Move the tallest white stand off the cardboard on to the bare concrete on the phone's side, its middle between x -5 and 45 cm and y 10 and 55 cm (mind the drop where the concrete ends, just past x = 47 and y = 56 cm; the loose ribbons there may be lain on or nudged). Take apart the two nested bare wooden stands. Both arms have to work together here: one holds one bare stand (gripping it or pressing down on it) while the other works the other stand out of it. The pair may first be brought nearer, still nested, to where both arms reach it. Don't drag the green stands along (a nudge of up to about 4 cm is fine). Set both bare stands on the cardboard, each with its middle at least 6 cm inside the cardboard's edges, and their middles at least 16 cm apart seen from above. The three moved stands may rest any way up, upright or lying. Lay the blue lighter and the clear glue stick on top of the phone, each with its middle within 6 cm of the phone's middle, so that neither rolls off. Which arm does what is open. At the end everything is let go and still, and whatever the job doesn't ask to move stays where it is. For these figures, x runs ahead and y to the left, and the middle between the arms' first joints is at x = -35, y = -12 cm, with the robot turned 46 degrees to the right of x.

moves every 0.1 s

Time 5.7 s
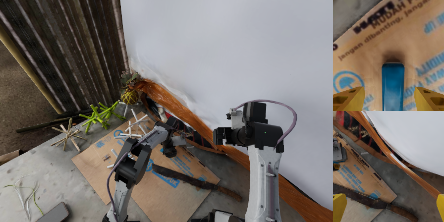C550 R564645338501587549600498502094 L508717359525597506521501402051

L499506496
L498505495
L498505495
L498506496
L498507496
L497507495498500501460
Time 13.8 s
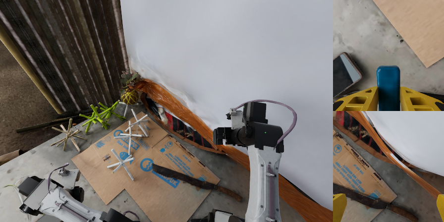C550 R564645338501587549600498502094 L406687288492597525598503519021

L472524485501488496490
L483520490501492496490
L484520490501492496490
L479521488502490496490
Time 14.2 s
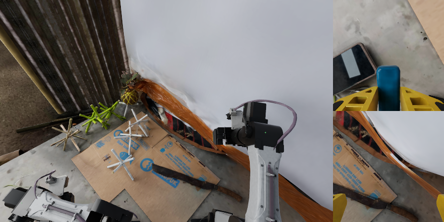C550 R564645338501587549600498502094 L396692283489597523595503531021

L473525485502487496490
L484520490502491496490
L483519491502490497490
L478520489502488497490
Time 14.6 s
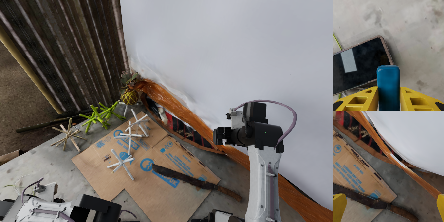C550 R564645338501587549600498502094 L388697278487597522591503542021

L472524485502485496490
L481518490502488496490
L477515491502488499490
L470515489502486500490
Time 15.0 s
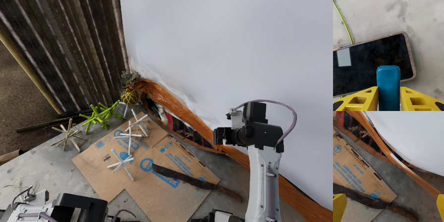C550 R564645338501587549600498502094 L380703273486597521585501553021

L466519485502484500490
L470521485501484498490
L472520485501484499490
L476518488501488499490
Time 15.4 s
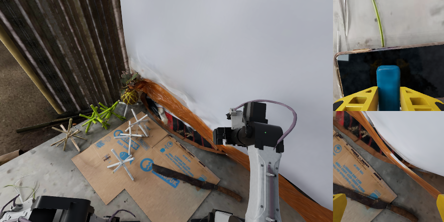C550 R564645338501587549600498502094 L370710267483597519576501565021

L482517490501491499490
L488514495501495499490
L492512497501497499490
L495508499
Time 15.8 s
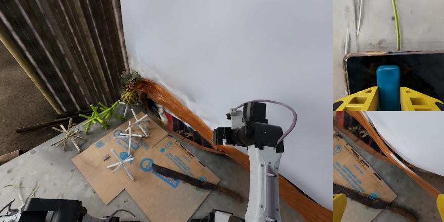C550 R564645338501587549600498502094 L367713265483597518573500569021

L496506500
L496505500
L496504501
L497505501500498500517
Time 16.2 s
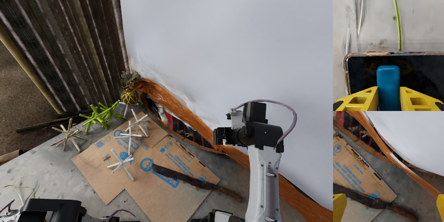C550 R564645338501587549600498502094 L366713265483597518573500569022

L497505501500498500517
L499504501500499499512
L501503501
hold
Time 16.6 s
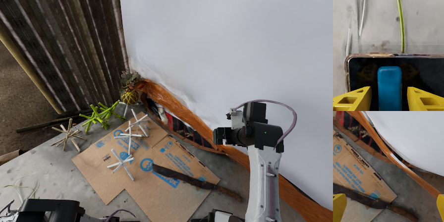C550 R564645338501587549600498502094 L366715265483597518572500570036

hold
L500489501
L500479500
L499464500
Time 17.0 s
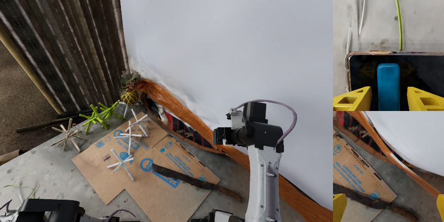C550 R564645338501587549600498502094 L367712265486597518571497570036

L497451500
L495459501500500505500
L494473500500500507500
L500488501500500503500
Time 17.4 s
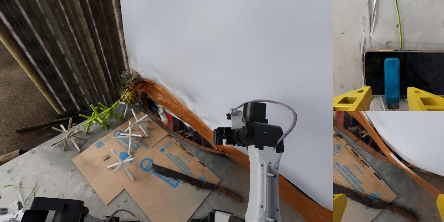C550 R564645338501587549600498502094 L365702265483597518571499570036

L503494501
L503494501
L503494501
L502494501
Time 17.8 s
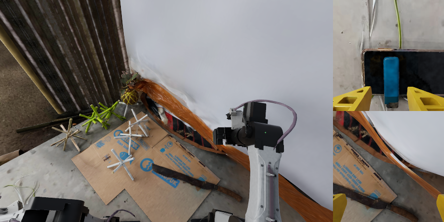C550 R564645338501587549600498502094 L365702265483597518571499570036

L501495500
L501497500
hold
hold
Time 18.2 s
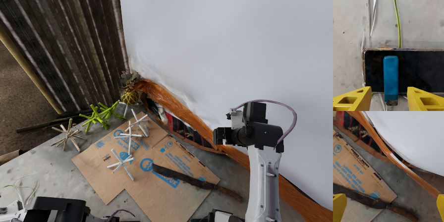C550 R564645338501587549600498502094 L365701265483597518571500570036

hold
L512496508501505501500
L525492516502509502500
L532491520503511502500
L537493525504514501500
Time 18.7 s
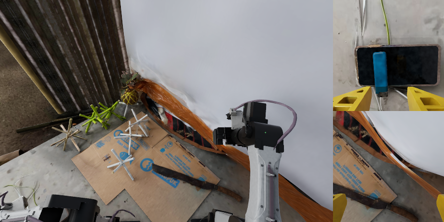C550 R564645338501587549600498502094 L371696268480596519575503566036

L538496527505516499500
L541496528505518499500
L530499522504514499500
L531498522504514499500
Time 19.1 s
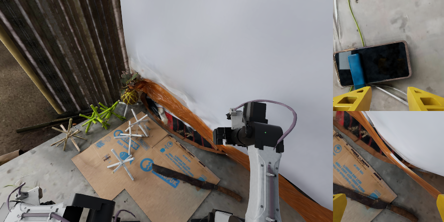C550 R564645338501587549600498502094 L381692275481595525583503555036

L534499523504515498500
L540497526504517498500
L530498521504514499500
L531499520504513499500
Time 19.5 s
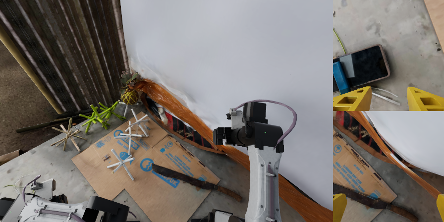C550 R564645338501587549600498502094 L391688281483594529590503543036

L535500521504514498500
L541498524504516497500
L531499519504513497500
L531499519504513497500
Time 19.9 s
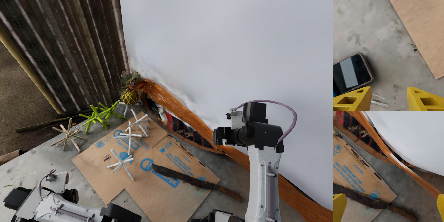C550 R564645338501587549600498502094 L401685288486593534595503530036

L535500520503514496500
L541498523504516496500
L531500518503511497500
L532501517503510496500
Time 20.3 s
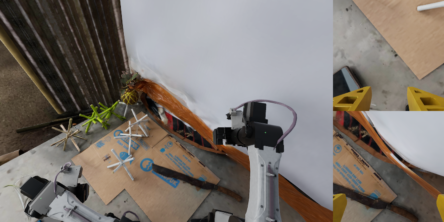C550 R564645338501587549600498502094 L411682294490592539599505515036

L536501517502511494500
L542500519502512494500
L531501515502509495500
L532502514502508494500
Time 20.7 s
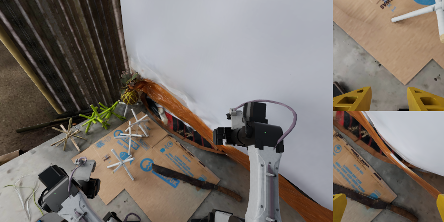C550 R564645338501587549600498502094 L422679300495590543600505500036

L535503515501509494500
L541502518501511494500
L531504512499507494500
L529505512499506495500
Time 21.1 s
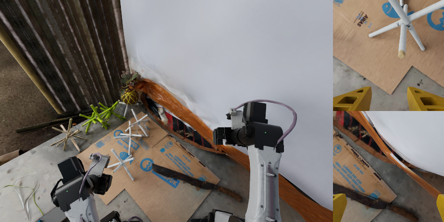C550 R564645338501587549600498502094 L434676305504588547599503486036

L531504515500507497500
L536504518500510497500
L526506512498505497500
L525508512498504497500
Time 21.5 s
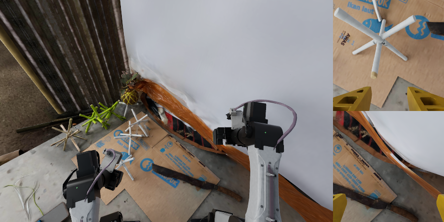C550 R564645338501587549600498502094 L445675311512586550596503472036

L529509516499506498500
L536510518499509497500
L526513512497506498500
L525515513496506498500
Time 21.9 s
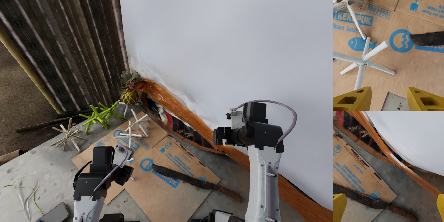C550 R564645338501587549600498502094 L456674316520583552592502461036

L529515516498508498500
L536516518499511498500
L527517512497507499500
L526519512497507499500
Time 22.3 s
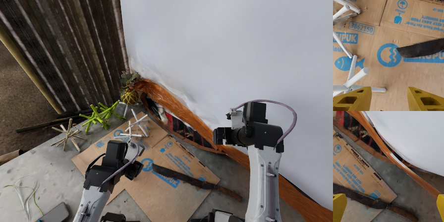C550 R564645338501587549600498502094 L467675322529581551587501450036

L529520515499509499500
L535521517500512499500
L527521511498509500500
L527523511497510499500
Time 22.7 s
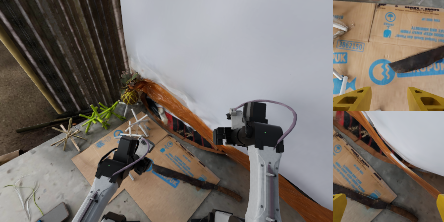C550 R564645338501587549600498502094 L476677329536578551581502441036

L531523513498511498500
L537526516499514497500
L529525508497512498500
L529527508497513498500
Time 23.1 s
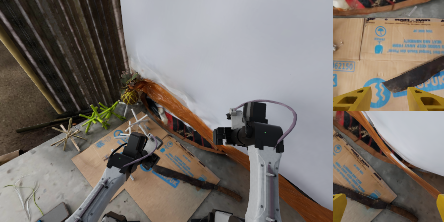C550 R564645338501587549600498502094 L486680335544575549574501433036

L533527511499515498500
L538530514500517498500
L529527507498515499500
L528526507499515498500
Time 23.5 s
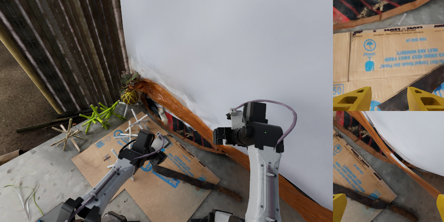C550 R564645338501587549600498502094 L495686341552573545565500424036

L532524512500516496500
L538527515501518496500
L531522510500515497500
L531517512501516496500
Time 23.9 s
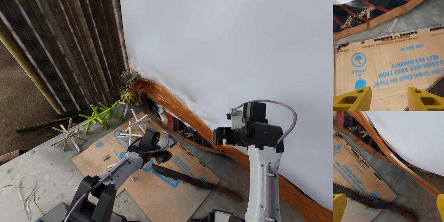C550 R564645338501587549600498502094 L502694346558571539556499417036

L534516516502517495500
L539521520503518494500
L531520511501515496500
L530522510500516496500
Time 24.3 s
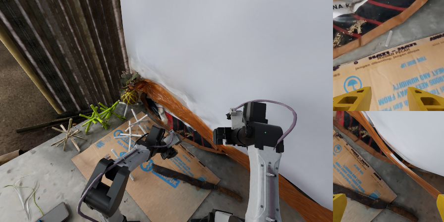C550 R564645338501587549600498502094 L512699353567568531544499410036

L533521514502517494500
L536525517502518494500
L529524509500516496500
L526522506500514496500
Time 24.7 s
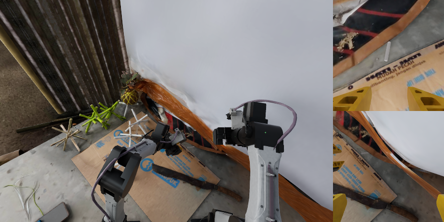C550 R564645338501587549600498502094 L520705359573564523532498405036

L524518506501512496500
L522519505501510496500
L519520503500509497500
L517518501500508498500
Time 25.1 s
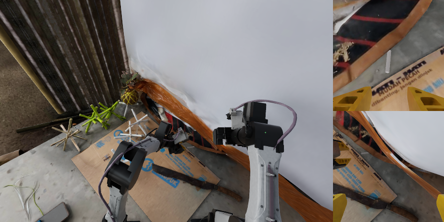C550 R564645338501587549600498502094 L525708362576562519525499403036

L515516501500507498500
L514515500500506498500
L513515500499506498500
L512516500499506499500
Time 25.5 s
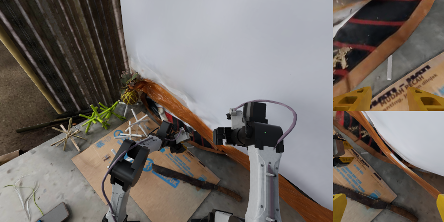C550 R564645338501587549600498502094 L527710364577561517523499403036

L512516500499506499500
L510516498499505499500
L508515495498505499500
L507514495498504499500
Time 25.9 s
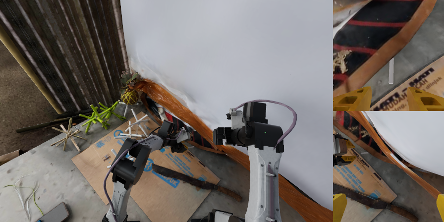C550 R564645338501587549600498502094 L529711365578560516521499402036

L506512495499504499500
L506512496499504500500
L506512496499504500500
L505510496499503500500
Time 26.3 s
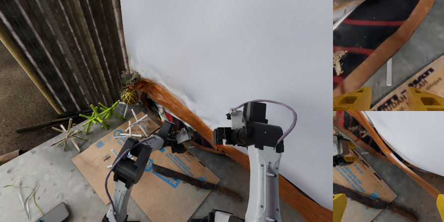C550 R564645338501587549600498502094 L530713364578561514519498402036

L503506497
L501502499
hold
hold
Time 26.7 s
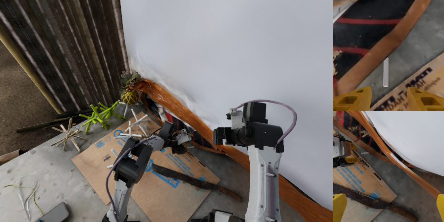C550 R564645338501587549600498502094 L530714363579560513517498402036

hold
L508506503500499500485
L516511506500499500485
L518514505499499501487
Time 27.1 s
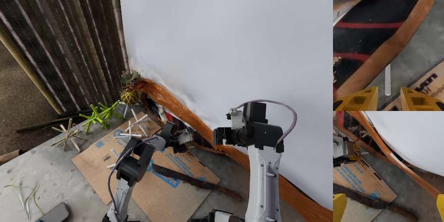C550 R564645338501587549600498502094 L534716364580559512516499401021

L515515503498498502494
L509511504498497502500
L506508506499497501500
L502505505499497501500
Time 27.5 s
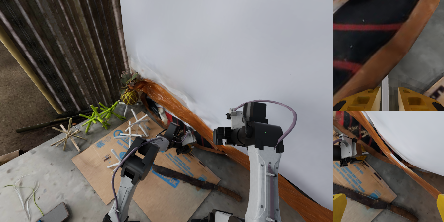C550 R564645338501587549600498502094 L538719365580559511515499401017

L500505503499497502500
L499502503499497502500
L499501503500497502500
L499502503499497501500
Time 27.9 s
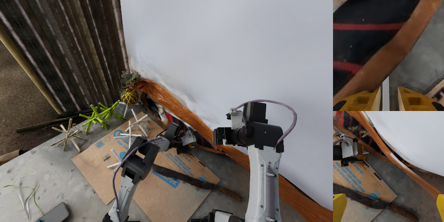C550 R564645338501587549600498502094 L538719365579560512515499401017

L498502502499497502500
L498504502
L499507502
L499506501
